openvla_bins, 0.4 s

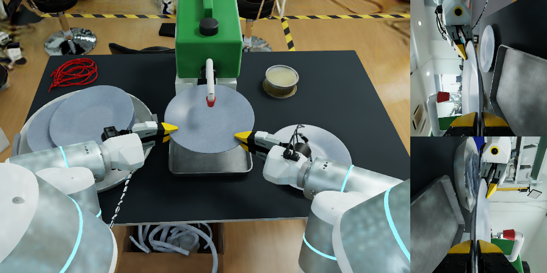R 88 4 905, -82 -27 51, -18 -72 -67, 4. L -84 -16 922, 86 -21 46, -20 69 69, 3. Camera 845, 1 -63 -78

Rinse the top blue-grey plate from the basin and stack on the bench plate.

127 128 128 128 128 128 0 128 128 128 128 128 128 0
